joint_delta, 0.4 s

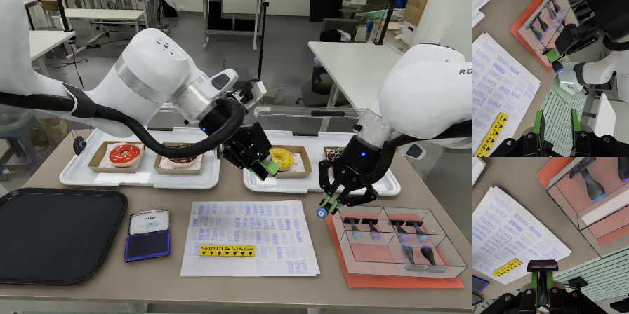R joints 45 -29 -24 -151 13 123 59, 324 -209 126, -17 33 -93, -67 -73 -14, 12. L joints -24 -1 -13 -123 -62 115 37, 339 -68 211, -38 -72 -59, -45 -41 79, 38. Camera -65 3 573, 78 -1 -63, 1 -100 3

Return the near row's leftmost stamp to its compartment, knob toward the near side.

R474450518452384493409488 L501517502519508477521501
